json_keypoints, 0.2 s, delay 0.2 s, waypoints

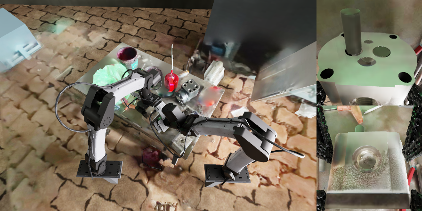R 249 32 78, 50 54 -68, 73 -68 0, 85. L 286 72 79, -17 -19 -97, 74 -67 0, 85. Camera -172 25 876, 53 1 -85, 3 -100 1
{"right": {"points": [189.0, -32.4, 159.3, 210.8, 67.9, 78.2, 287.6, -3.2, 78.4]}, "left": {"points": [306.1, 94.3, 194.6, 324.6, 36.3, 78.5, 246.6, 107.2, 78.5]}}

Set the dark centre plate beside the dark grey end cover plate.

{"right": {"points": [173.4, -32.7, 152.9, 219.3, 44.4, 67.1, 259.8, -4.6, 68.3]}, "left": {"points": [308.9, 98.0, 179.6, 310.5, 61.0, 61.1, 263.2, 103.8, 64.3]}}
